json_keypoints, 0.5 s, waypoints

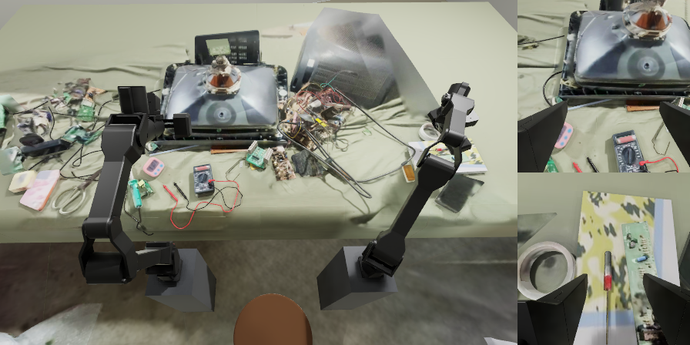R 435 -677 95, 8 -56 -83, -99 -11 -2, 50. L 349 305 294, 78 -3 -63, -1 -100 3, 86. Camera -199 40 874, 54 -1 -84, -2 -100 0
{"right": {"points": [425.9, -610.2, 194.6, 470.0, -673.2, 96.0, 400.1, -680.9, 94.8]}, "left": {"points": [256.1, 307.9, 369.4, 348.5, 251.5, 295.3, 350.0, 357.5, 292.4]}}

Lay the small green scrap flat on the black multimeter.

{"right": {"points": [491.4, -427.5, 184.7, 558.0, -457.7, 83.2, 501.6, -500.0, 83.4]}, "left": {"points": [256.1, 307.9, 369.4, 348.5, 251.7, 295.3, 350.0, 357.3, 292.4]}}
